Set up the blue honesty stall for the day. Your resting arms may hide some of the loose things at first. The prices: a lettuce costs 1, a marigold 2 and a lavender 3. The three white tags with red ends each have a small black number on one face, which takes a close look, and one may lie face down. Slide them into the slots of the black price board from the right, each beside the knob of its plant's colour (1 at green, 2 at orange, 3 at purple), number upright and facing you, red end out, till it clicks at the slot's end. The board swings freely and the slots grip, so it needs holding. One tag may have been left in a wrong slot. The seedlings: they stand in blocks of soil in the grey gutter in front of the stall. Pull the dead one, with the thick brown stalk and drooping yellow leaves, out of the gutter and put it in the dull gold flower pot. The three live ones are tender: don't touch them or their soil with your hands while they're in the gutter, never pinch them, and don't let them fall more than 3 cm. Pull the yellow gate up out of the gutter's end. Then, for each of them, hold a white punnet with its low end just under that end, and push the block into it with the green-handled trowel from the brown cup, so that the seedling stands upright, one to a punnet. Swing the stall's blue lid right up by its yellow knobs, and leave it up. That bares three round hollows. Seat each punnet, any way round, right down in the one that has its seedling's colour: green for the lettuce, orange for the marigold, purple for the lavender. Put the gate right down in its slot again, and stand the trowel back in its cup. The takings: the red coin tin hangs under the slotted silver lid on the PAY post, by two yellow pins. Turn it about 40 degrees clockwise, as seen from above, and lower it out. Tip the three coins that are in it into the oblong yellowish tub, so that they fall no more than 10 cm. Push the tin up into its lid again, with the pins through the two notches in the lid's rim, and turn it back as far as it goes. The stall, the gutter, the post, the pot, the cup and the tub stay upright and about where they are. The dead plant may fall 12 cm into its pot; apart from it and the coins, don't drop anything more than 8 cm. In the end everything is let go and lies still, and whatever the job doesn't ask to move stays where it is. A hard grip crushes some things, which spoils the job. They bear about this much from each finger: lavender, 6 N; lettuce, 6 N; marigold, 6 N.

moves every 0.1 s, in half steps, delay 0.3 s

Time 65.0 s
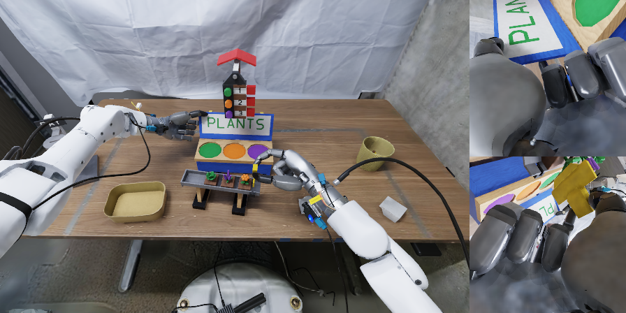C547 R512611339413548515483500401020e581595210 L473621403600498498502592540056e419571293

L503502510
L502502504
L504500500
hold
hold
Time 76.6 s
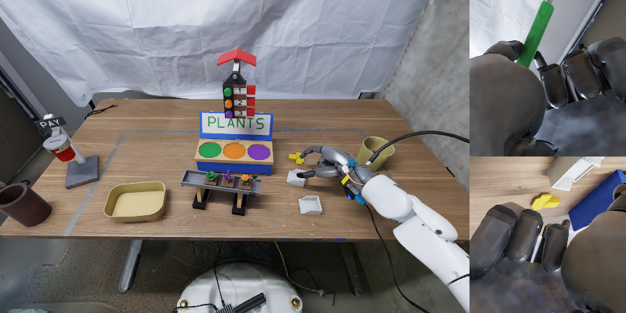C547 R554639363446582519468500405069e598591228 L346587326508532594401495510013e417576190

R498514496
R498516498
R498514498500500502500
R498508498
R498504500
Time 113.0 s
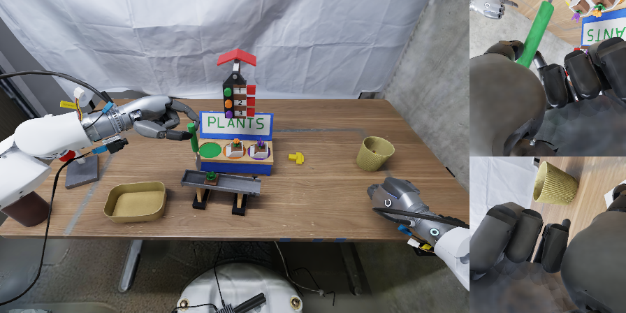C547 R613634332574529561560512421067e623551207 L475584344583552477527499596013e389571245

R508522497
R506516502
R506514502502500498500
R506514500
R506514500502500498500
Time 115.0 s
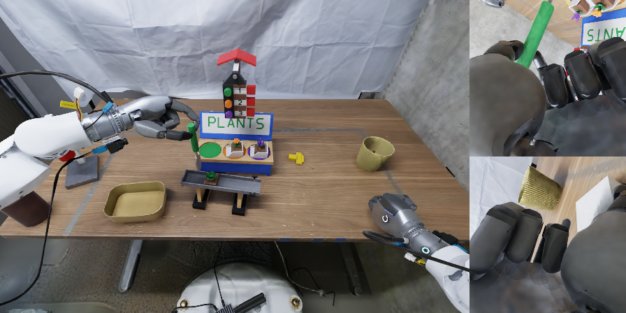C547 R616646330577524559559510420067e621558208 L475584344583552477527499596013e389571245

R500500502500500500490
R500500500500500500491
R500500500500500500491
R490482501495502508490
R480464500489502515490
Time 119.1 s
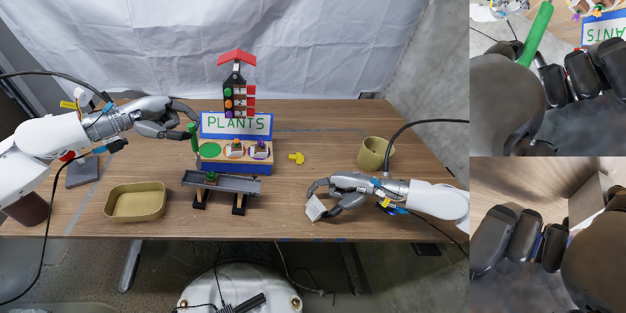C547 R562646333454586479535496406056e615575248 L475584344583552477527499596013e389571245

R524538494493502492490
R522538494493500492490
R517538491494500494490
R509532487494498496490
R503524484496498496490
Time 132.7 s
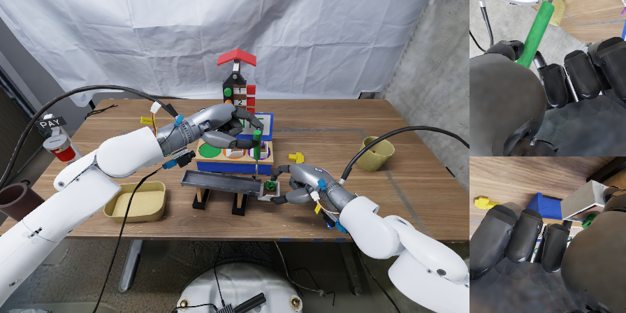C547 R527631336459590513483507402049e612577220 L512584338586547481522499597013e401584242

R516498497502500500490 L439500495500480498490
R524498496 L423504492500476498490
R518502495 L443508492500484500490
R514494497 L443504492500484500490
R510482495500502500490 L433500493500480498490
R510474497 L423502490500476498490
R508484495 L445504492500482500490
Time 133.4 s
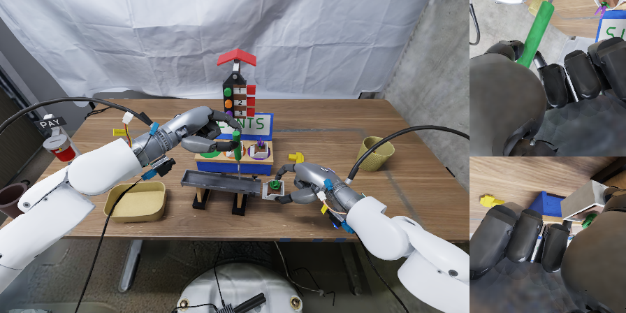C547 R531629335459590514483508402049e613575219 L498584337588547495507498600013e397580230

R500478498 L445504492500482500490
R492466499 L435502493502480500490
R486454503 L423504492502476500490
R490466503 L443504492500482498490
R477478516 L443502492500482498490
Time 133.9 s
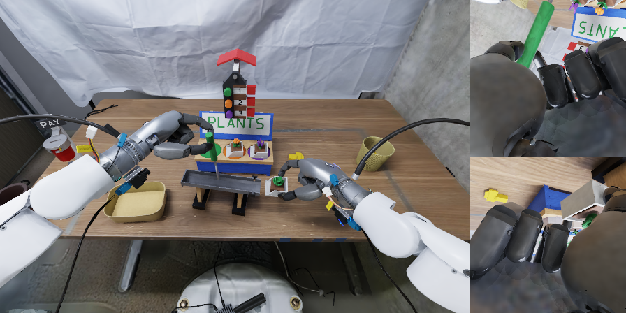C547 R531623335459590514483507402049e614574219 L483584336588546511490497599013e397575216

R462490525 L435500493502480498490
R448486530 L423502492502476500490
R460486523 L443504494500482500490
R456492527 L445502494500482500490
R449500536 L435500493500480498490
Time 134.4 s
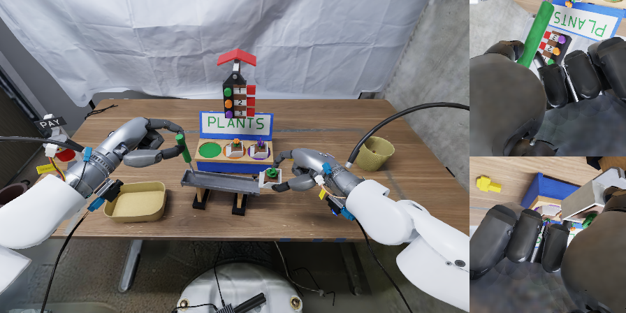C547 R525618339460590514482507402049e612578224 L467584335586544527472496596013e400571202

R437502541 L423502492500476498490
R452498532 L443502494500482500490
R452498530500502502490 L445500494502482500490
R449502536 L435498493502480500490
R435502539 L423502492502476498490
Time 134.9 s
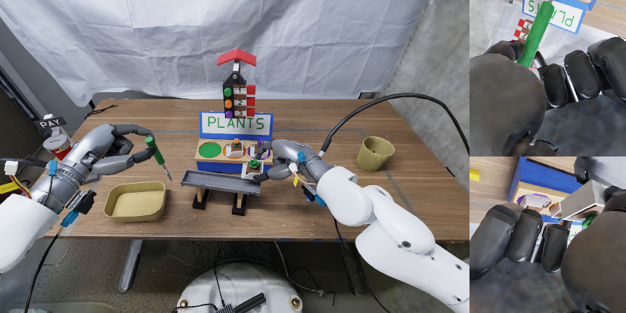C547 R513617346459590514483508402049e604586235 L452585333580544540457496590013e405568192

R452500532 L443502494500482500490
R452500532 L443504494500482500490
R449504536 L433502493502480500490
R437502539 L423502492502476498490
R454500530 L443504494500482500490
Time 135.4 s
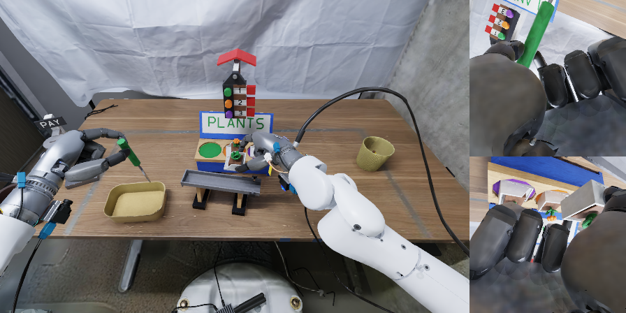C547 R502618354459590515481508402049e594593246 L438585332573542554443496582013e410566185

R456502533500506500490 L441504495500482500490
R455508542500512500490 L433502495500480500490
R441510545498510502490 L421504494500476498490
R456506533498506500490 L441504495500482498490
R473508534500514500490 L441502495500482500490
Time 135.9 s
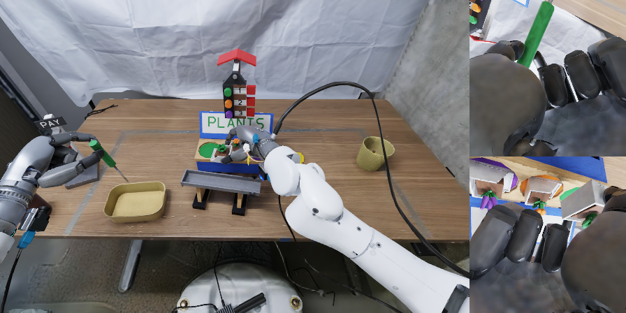C547 R490619363460590517477508403049e582596255 L422585331563541566430495571013e415565182

R479514538500522500490 L431502493500478500490
R475520536500524500490 L421502492502474498490
R478514526500516500490 L445502494502482498490
R484516523498514500490 L443502494500482498490
R492522529500516500490 L431500495500478500490
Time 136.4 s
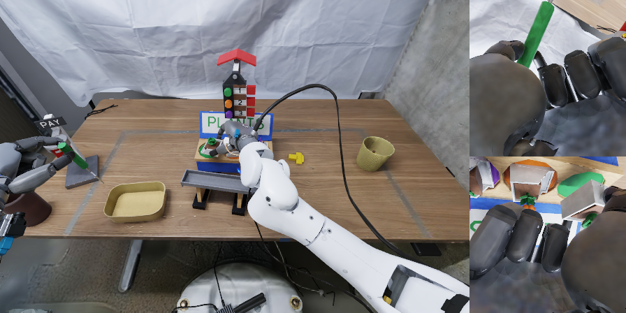C547 R484622373463590522463508407049e567597261 L406585330551540576418496557013e419566180

R490526531500520500490 L421498494502476500490
R492520521498514500490 L446496496502484500490
R495514510498506500490 L441500495502482498490
R501512508 L431500495502478498490
R500518506500504500490 L421502494502474498490
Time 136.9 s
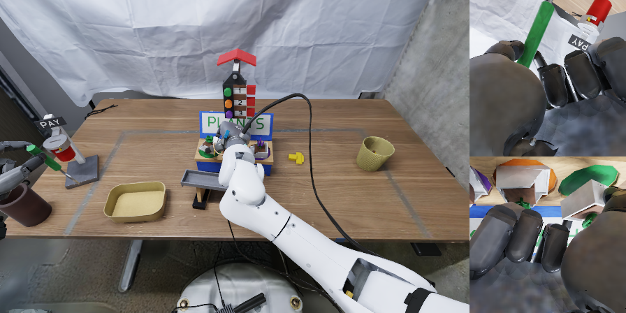C547 R481627379466590527452507413049e555597263 L392585329539539584410496543013e422569180

R498514502 L444500496502482500490
R498510496 L443500494502484500490
R500506498 L431500493502480500490
R500504498 L419502492502474498490
L444500496502482498490
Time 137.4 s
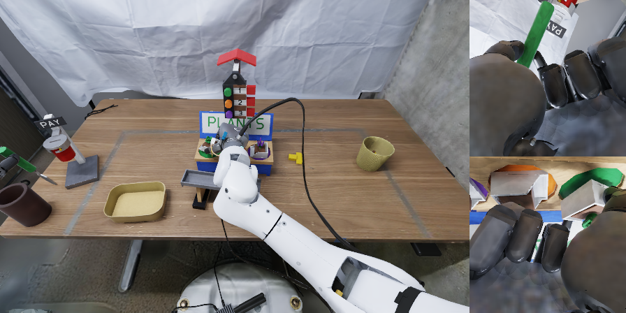C547 R481629380467590528450508414049e552597263 L377585328525537589404496528013e424572182

L446498496502482500490
L431500495500478500490
L421500494500476498490
L446498496502484498490
L448502496504484500490
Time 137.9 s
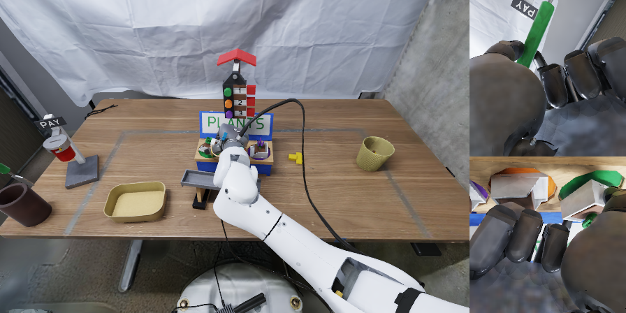C547 R481629380467590527450508414049e552597263 L361586327508537593401497510013e424577186

L439512495504480500490
L451536494506484500490
L476552496508492499490
L492576497510498499490
L498582496512498499490
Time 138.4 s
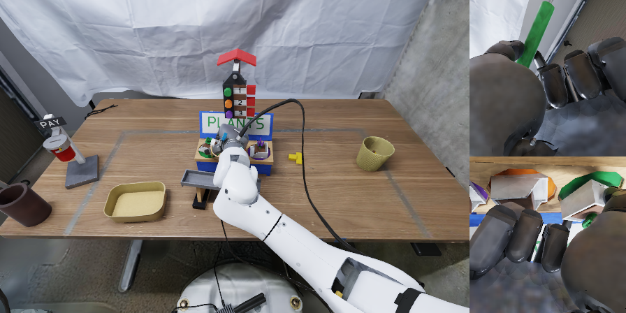C547 R481630380467590527450508414049e552597263 L347587326494534594400497495013e424582193

L502588496510498499490
L502566498506500500490
L502558498506500500490
L500552498508500501490
L502556498508500499490
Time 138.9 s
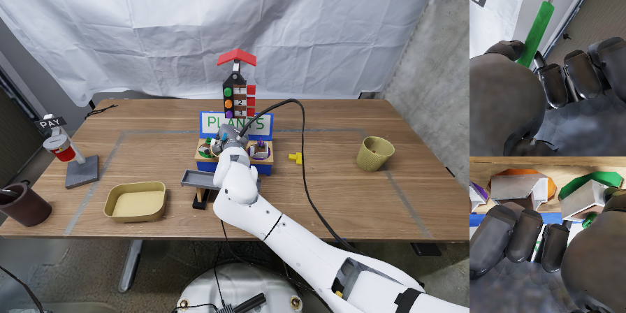C547 R481630380467590527450508414049e552597263 L346604325493525596400498494013e427587198

L500548498506500500490
L502538500
L502524500502500500490
L502516500
L500516500504500500490
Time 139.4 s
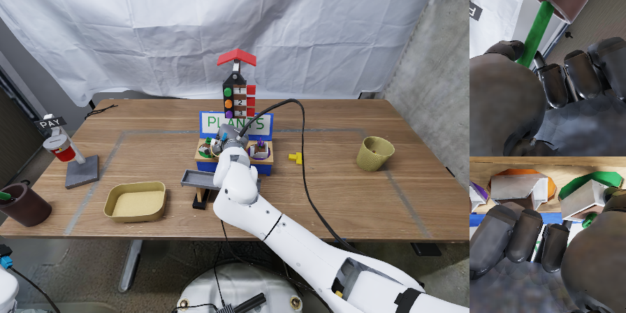C547 R481630380467590527450508414049e552597263 L346615324493520598400497493013e428590203

L502518500
L502518502
L502516502504500500490
L502516502
L502514502
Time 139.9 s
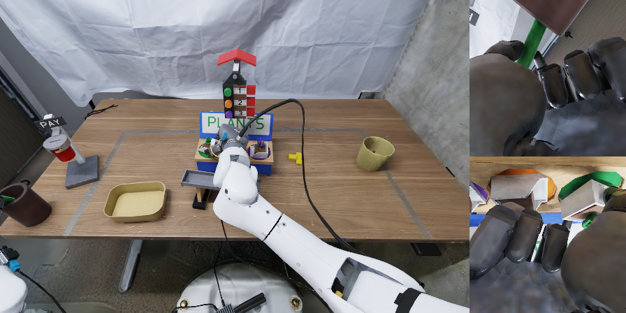C547 R481630380467590527450508414049e552597263 L346618324493518598400497493013e428591206

L502508502
hold
hold
hold
R500502502 L502502500500502502533
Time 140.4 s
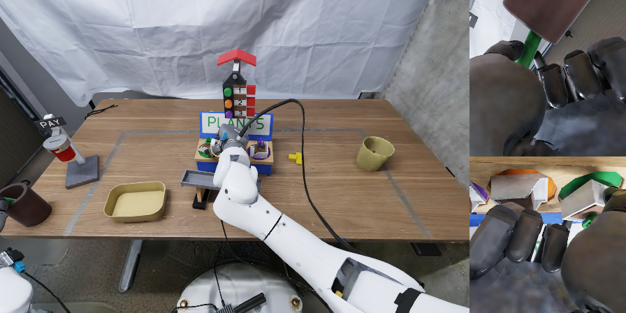C547 R481630380467590527450508414049e552597263 L346621324493516598400498493013e428592208

R500504504498498502490 L502502500500500502533
R500510502 L500500500500500500525
R502514502
R502516500 L504492470
R500516498 L503488440
R500508500 L502490442
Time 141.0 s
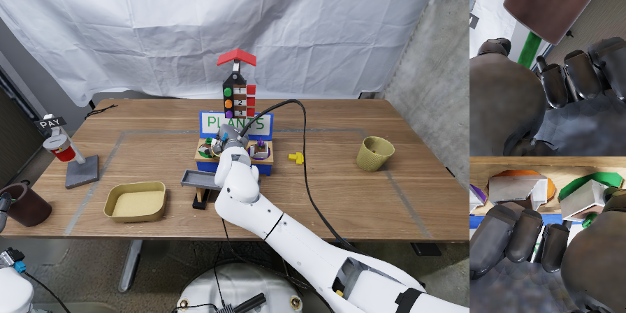C547 R481631380465590527450507413049e552597263 L346621324493516599400497493042e428592206

R500504500 L502474470492500501525
R500504498 L510452493490502501525
R500504498 L513436517484504501513
R500504498 L515438535480506500500
L515438541482506499500
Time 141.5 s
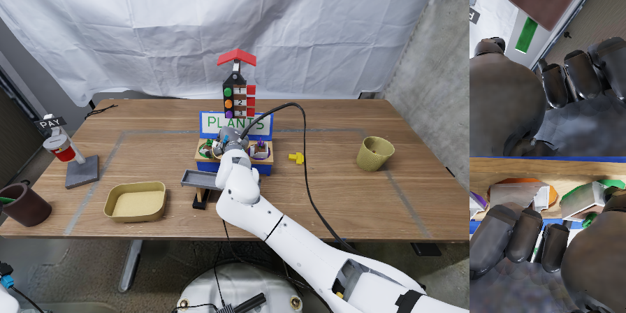C547 R481632380465590527450507413049e552597262 L348616316494520598400497494064e429588199

L520454551478506500500
L523472562472508500500
L520478551480508502500
L522486554480508500500
L523504562472506498500
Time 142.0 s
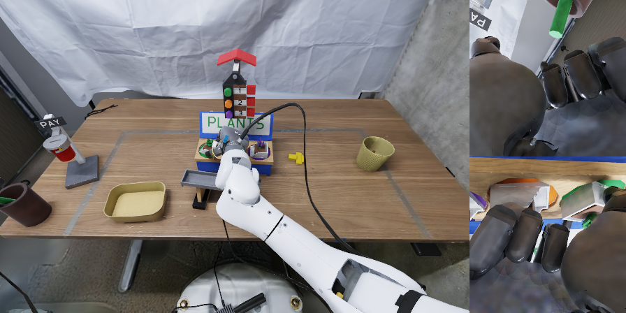C547 R481632380465590527450507413049e552597262 L352607327499541591400499499065e424583194

L522492554482506499500
L522498554482508501500
L521518559474508500500
L520510555480506500500
L520518551484506499500
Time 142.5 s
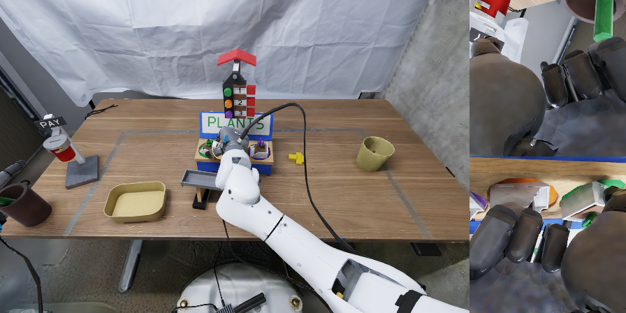C547 R481632380465590527450507413049e552597262 L356608338503558582400500504066e414583202

L518540547482506499500
L518544547480506500500
L510526531488504501500
L506522524494502500500
L503530516494500500500
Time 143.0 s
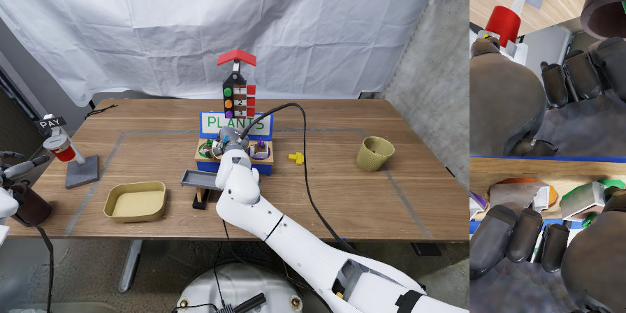C547 R481632380465590527450507413049e552597262 L361616350508571569400503509066e406583213

L503532514492502501500
L503524514494502500500
L501518510
L503516508496500500500
L501514508
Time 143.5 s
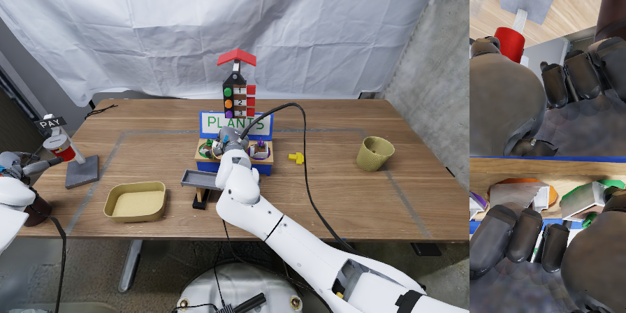C547 R481632380465590527450507413049e552597262 L362622354509575565401503510066e403583220

L501512508496502500500
L501514508
L501510508
L500506504
hold
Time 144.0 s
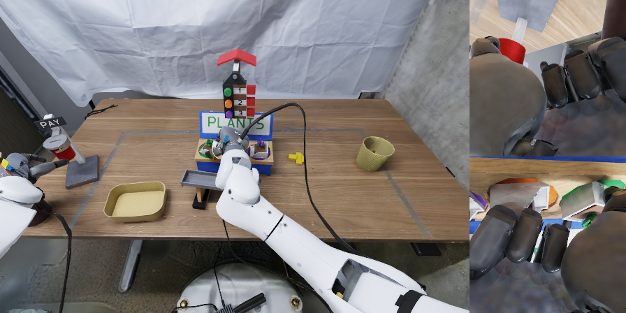C547 R481632380465590527450507413049e552597262 L363625356510577563401504511066e403584222

hold
hold
R500502500500500500519 L500500520
R500502500500500500519 L503500538
R500502500498500500514 L508496550
R498494502 L508496550
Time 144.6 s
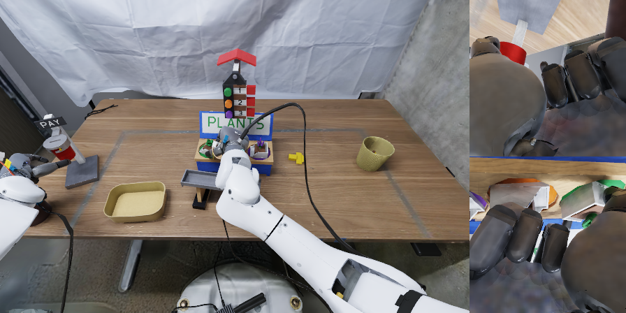C547 R481632380465590527450507413050e552597262 L363627357510577563401504511066e403584225

R509470485500492500500 L504498532498500500460
R518448469502484500500 L501498512498500500460
R529432466506480500500 L500500502500500500460
R521448480506488500500 L500500500500500500460
R522448478504484500500 L498500500500500500460
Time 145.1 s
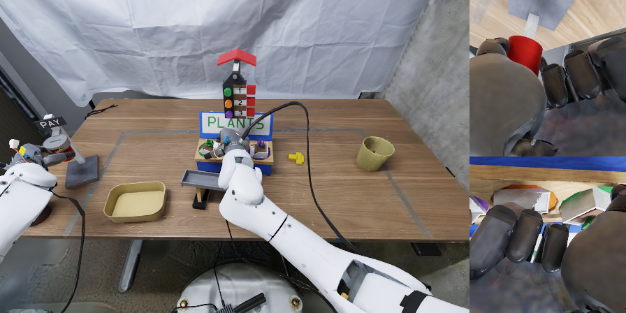C547 R483631376464591522455504411063e557597262 L364626366510578562401504511044e402585232

R525442466502476500500
R536436471506474500500
R549440484506480498475 L498498500500510500490
R564444493504486494475 L498498500500520500490
R550454504506494496489 L496498498500516500490
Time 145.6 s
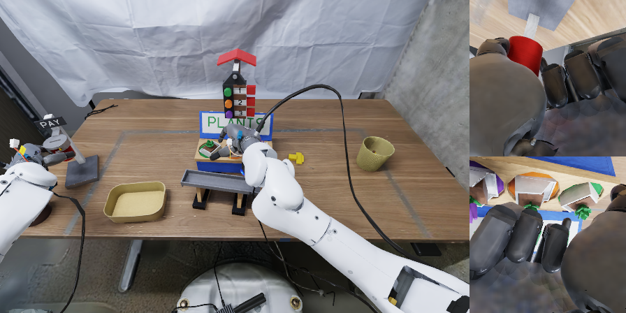C547 R488620367461591515473504404063e574596260 L364626366510577562401504511044e401584232

R551460516506498494500 L496498496500514500490
R560466519501498492500 L496498498500516500490
R576460528501500490500 L496498498500516500490
R554462526505502492500 L496498498500510502490
R552472526505502490500 L496498498500512502490
